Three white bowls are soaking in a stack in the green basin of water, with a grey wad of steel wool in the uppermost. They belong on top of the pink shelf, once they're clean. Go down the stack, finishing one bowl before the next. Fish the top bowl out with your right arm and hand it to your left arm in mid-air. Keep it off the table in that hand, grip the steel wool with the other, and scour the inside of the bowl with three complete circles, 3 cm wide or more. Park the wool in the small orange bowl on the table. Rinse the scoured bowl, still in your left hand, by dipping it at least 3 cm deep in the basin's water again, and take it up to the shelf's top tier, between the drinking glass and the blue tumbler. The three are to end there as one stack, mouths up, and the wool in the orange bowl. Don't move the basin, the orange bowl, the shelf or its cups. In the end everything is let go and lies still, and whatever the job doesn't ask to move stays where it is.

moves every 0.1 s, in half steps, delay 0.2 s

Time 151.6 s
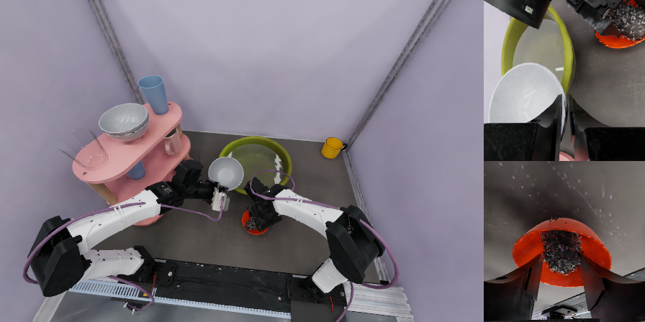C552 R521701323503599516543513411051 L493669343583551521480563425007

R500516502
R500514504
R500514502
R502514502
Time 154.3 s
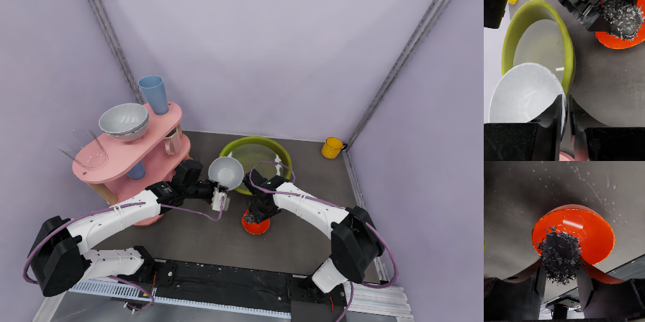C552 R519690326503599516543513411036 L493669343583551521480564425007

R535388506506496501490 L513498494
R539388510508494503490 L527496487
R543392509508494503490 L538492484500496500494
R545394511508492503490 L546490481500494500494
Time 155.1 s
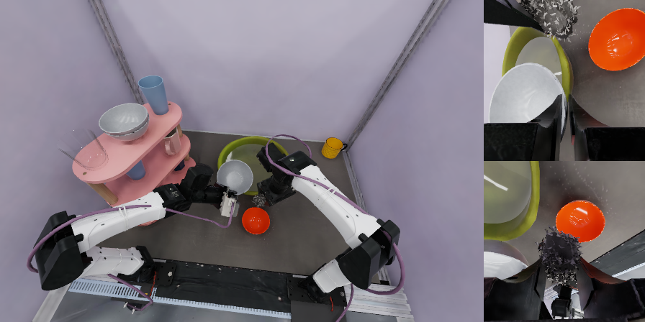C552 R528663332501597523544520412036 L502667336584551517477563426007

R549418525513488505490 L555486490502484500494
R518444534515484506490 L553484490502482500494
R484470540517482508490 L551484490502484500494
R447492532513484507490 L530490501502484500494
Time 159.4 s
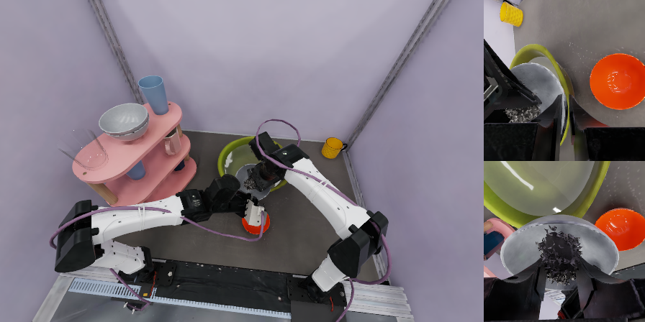C552 R518660347495591542550538423036 L519663329583550524482564425007

R538484536521514474490
R556486516508518463490
R555500490486516467490
R547518471467516471490
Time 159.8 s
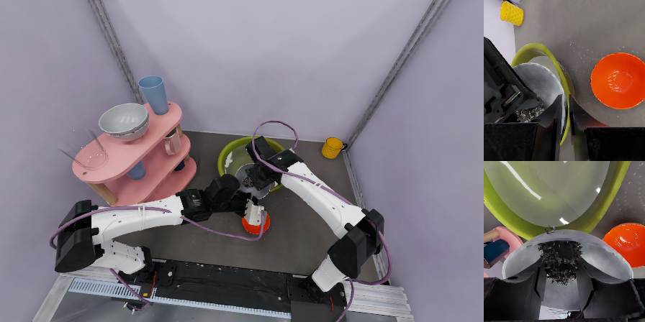C552 R518662351501587550551543425036 L519663330583550524483564425007

R525542457454508485490
R506558445443500496490
R482548442447492514490
R460530446453486529490
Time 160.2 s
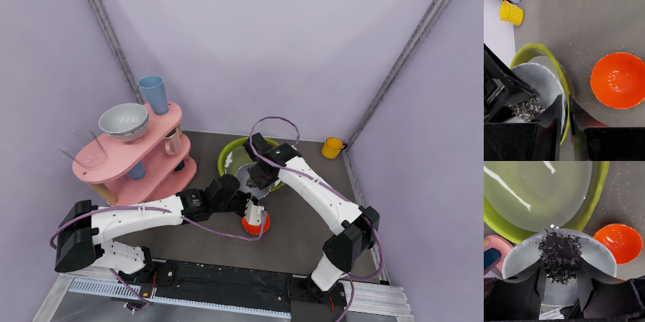C552 R521661349510590543552532421036 L519663330583551524483564425007

R442506464472484541490
R431490479487482548490
R436482505507486546490
R445474526523490544490
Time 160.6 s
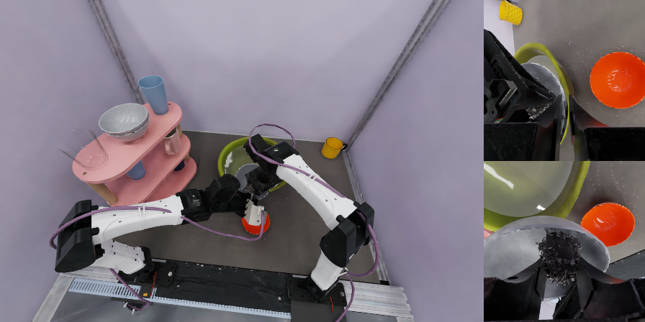C552 R516665343498596527553524418036 L519664330583551524482564425007

R459474549538496532490
R471478568547502521490
R496486575547506503490
R518490576547512485490 L502496502
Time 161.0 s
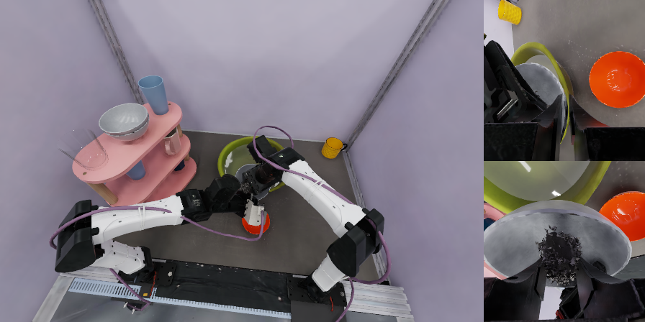C552 R512662345483592537550540423036 L518664330582551524482564425007

R543490562535516470490
R563490541523518457490
R568494511503520455490
R574498492489522453490
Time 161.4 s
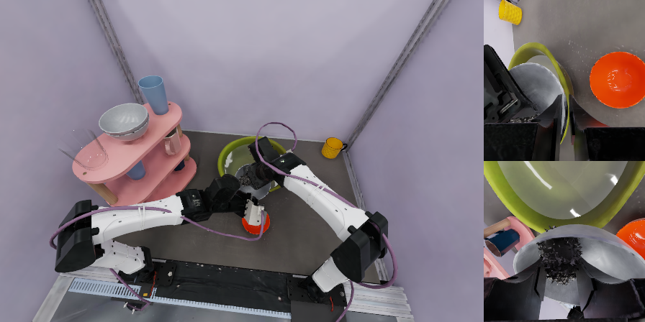C552 R514662353490584553548551428036 L519664330583551524483564425007

R561516473469518459490 L498504498
R554544458454516467490 L498506496
R528562443444506482490 L498504496
R507566433439498495490 L498504498
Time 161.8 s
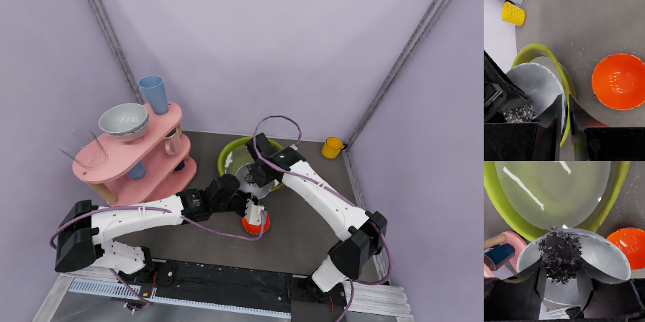C552 R520658352506585553551543425036 L519663330583550524483565426007

R481550436445490514490
R460532444453486529490
R442506464470484541490
R431490477485482548490
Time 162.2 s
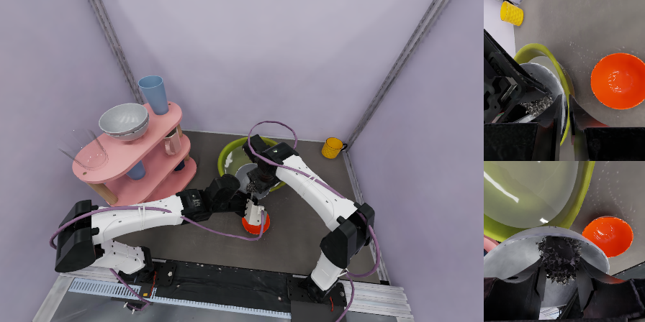C552 R520664345507594533553525419036 L519663330583550524483564425007

R436482505507486546490
R442476524523490544490
R459476547536496532490
R471478568547502521490
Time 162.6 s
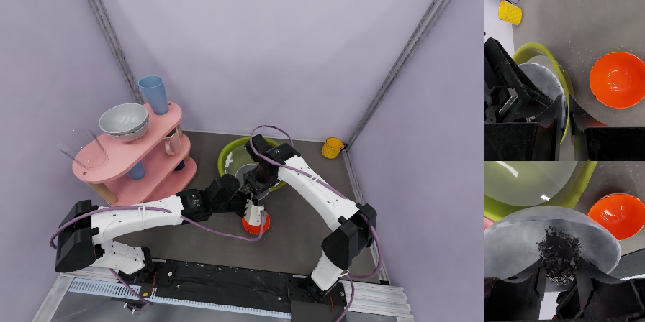C552 R513664343490595529552530420036 L518664330582551524482564425007

R496484575547506503490
R519490578547512487490
R543490562535516470490
R561490542523518457490
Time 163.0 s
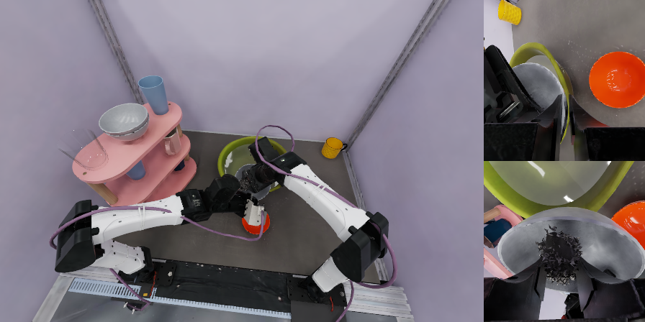C552 R512662349483587546548548426036 L518664330582551524482564425007

R570494512503520453490
R574498492487520451490
R562518475469518459490
R554546458454516467490 L498506498
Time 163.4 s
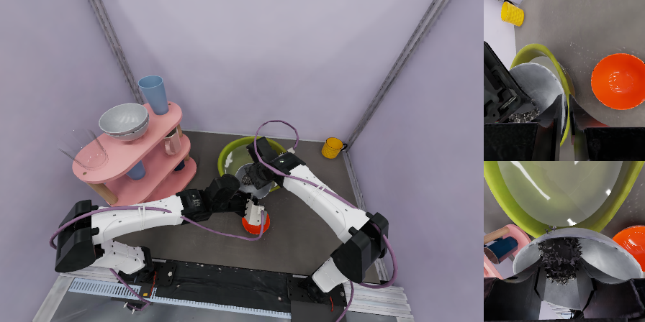C552 R517660353498583556550549428036 L519663330583550524483565426007

R528562443444508482490 L498504498
R507564433439500495490 L498504498
R479550436445490514490
R459532442453486529490
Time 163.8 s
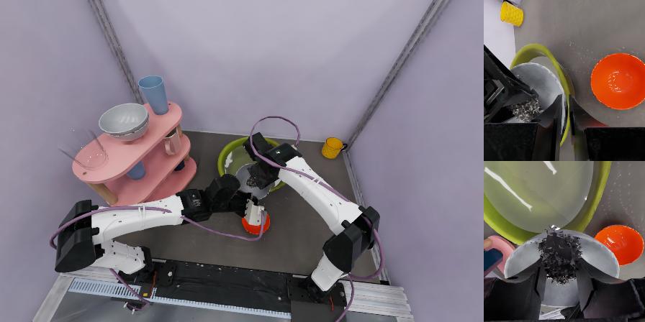C552 R521661349510589543552532421036 L519663330583550524483564425007

R444506462472484541490
R433490477485482548490
R438484503505486546490
R444476524521490546490
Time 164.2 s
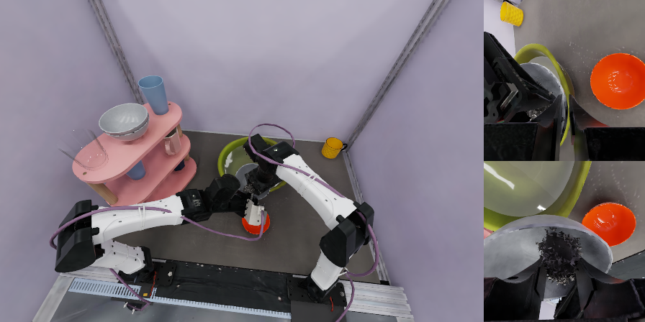C552 R516664343498596528552525418036 L519663330583550524482564425007

R459476547536496532490
R471478566547500521490
R494484575549506503490
R516490577547510487490
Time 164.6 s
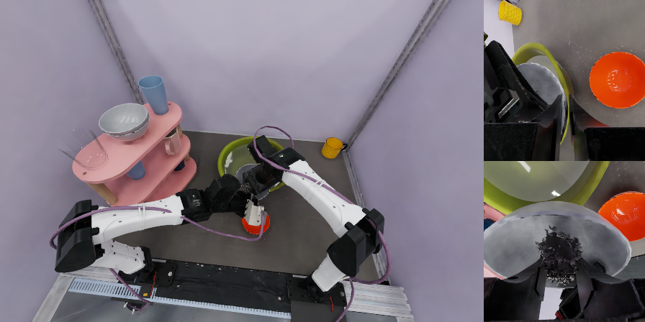C552 R512663345483592536549540423036 L518664330583551524482564425007

R543490562535516470490
R561490542523518457490
R568496511503520453490
R572500492487522451490
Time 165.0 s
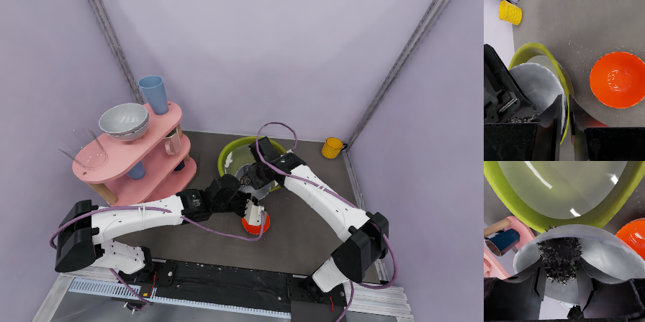C552 R514662353490584553548551428036 L519664330583551524482564425007

R562518475469518459490 L498504498
R552544458454516467490 L498504498
R528562441444506482490 L498504498
R507564433439500497490 L498504498
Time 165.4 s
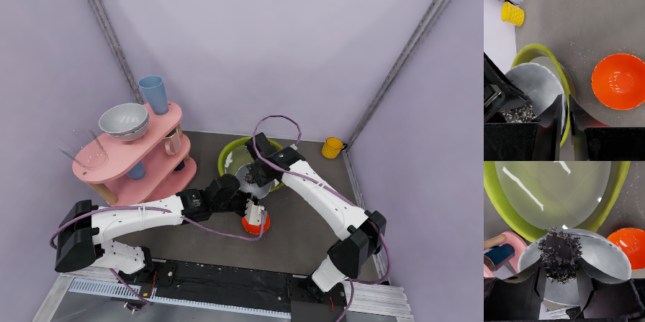C552 R520658352506585552551542425036 L519663330583550524483565426007

R481550436445490514490
R460532444453486529490
R442506464472484541490
R431490477485482548490
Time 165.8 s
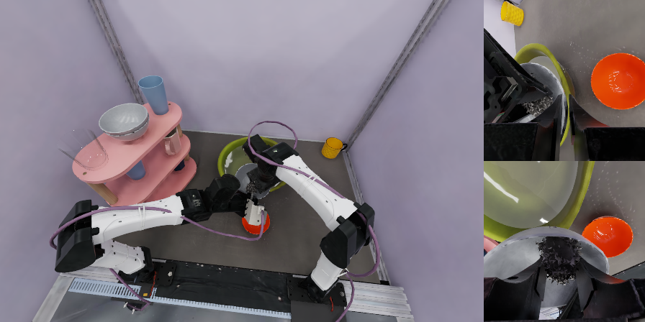C552 R520664345507594533552525419036 L519663330583550524483564425007

R436482505507486546490
R442476524521490544490
R472466535533498525490
R497458545537504506490
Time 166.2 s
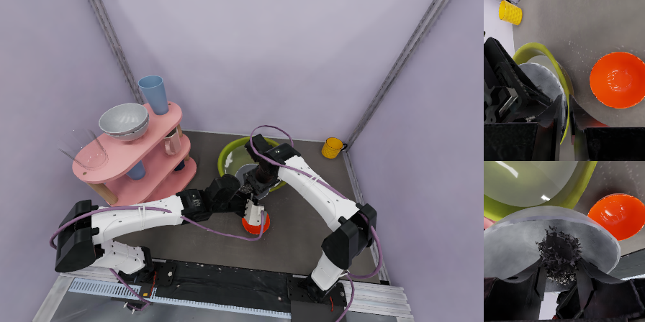C552 R514664343490595529552530420036 L518664330583551524482564425007

R519446526525508489490
R541442504513510474490
R540428476499508476490
R537420456490504481490
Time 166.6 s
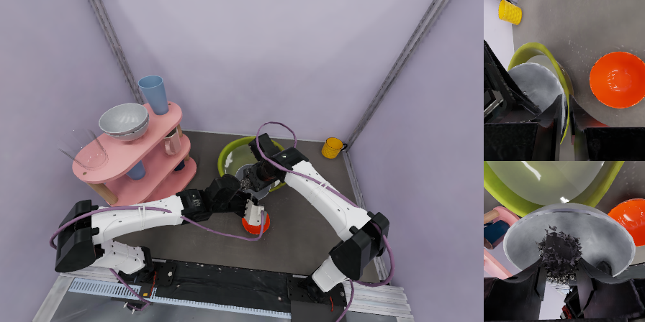C552 R513658347487589543549544424036 L518664330582551524482564425007

R530458459484504484490
R525496467482504486490
R516530480482504486490
R507532489485502490490
